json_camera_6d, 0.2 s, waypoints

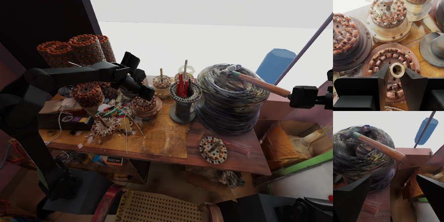R 458 -44 404, 11 -16 98, 99 7 -10, 83. L -123 -95 651, 30 16 94, 85 40 -34, 14. Camera 569, 0 -65 -76
{"right": {"position": [0.458, -0.044, 0.404], "rotation": [0.052, -0.984, -0.169, 0.993, 0.069, -0.100], "gripper": 0.083}, "left": {"position": [-0.123, -0.095, 0.651], "rotation": [0.433, -0.901, 0.016, 0.850, 0.403, -0.339], "gripper": 0.014}}

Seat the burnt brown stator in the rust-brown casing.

{"right": {"position": [0.458, -0.044, 0.405], "rotation": [0.052, -0.984, -0.167, 0.993, 0.070, -0.100], "gripper": 0.085}, "left": {"position": [-0.124, -0.095, 0.646], "rotation": [0.434, -0.901, 0.018, 0.850, 0.403, -0.339], "gripper": 0.041}}
